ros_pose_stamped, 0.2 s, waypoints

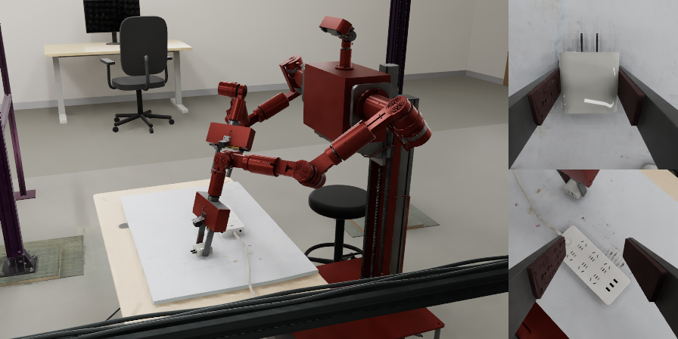R 433 -63 200, 39 36 -85, 68 -73 0, 56. L 558 130 17, 25 4 -97, 17 -98 1, 47. Camera 938 1679 870, -32 -88 -34, -94 34 0
right_pose: {position: {x: 0.4335, y: -0.0632, z: 0.1995}, orientation: {x: -0.893, y: -0.354, z: -0.259, w: 0.100}}
right_gripper: {position: 0.0556}
left_pose: {position: {x: 0.5584, y: 0.1304, z: 0.0168}, orientation: {x: -0.988, y: -0.088, z: -0.127, w: 0.007}}
left_gripper: {position: 0.0473}

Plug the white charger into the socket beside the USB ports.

right_pose: {position: {x: 0.4336, y: -0.0631, z: 0.1997}, orientation: {x: -0.896, y: -0.350, z: -0.254, w: 0.102}}
right_gripper: {position: 0.0553}
left_pose: {position: {x: 0.5524, y: 0.1276, z: 0.0365}, orientation: {x: -0.988, y: -0.087, z: -0.129, w: 0.007}}
left_gripper: {position: 0.0038}
